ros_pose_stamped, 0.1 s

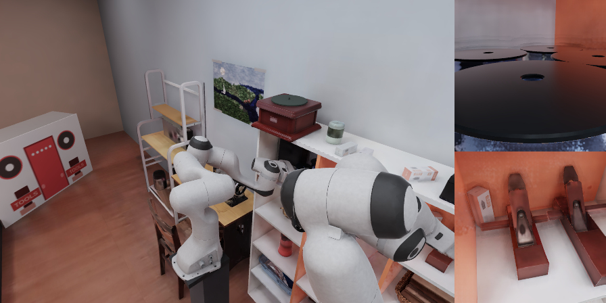R 468 -291 216, 69 -19 -70, -26 -97 1, 55. L 671 353 51, 81 -52 -28, -54 -84 0, 75. Camera -411 -365 842, 54 70 -47, 79 -61 0
right_pose: {position: {x: 0.4676, y: -0.2911, z: 0.2165}, orientation: {x: 0.913, y: -0.119, z: 0.386, w: 0.053}}
right_gripper: {position: 0.0548}
left_pose: {position: {x: 0.6711, y: 0.3530, z: 0.0511}, orientation: {x: 0.768, y: -0.225, z: 0.575, w: 0.171}}
left_gripper: {position: 0.0754}

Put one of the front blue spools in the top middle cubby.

right_pose: {position: {x: 0.4676, y: -0.2913, z: 0.2164}, orientation: {x: 0.913, y: -0.119, z: 0.386, w: 0.053}}
right_gripper: {position: 0.0547}
left_pose: {position: {x: 0.6650, y: 0.3594, z: 0.0605}, orientation: {x: 0.765, y: -0.227, z: 0.578, w: 0.171}}
left_gripper: {position: 0.0702}
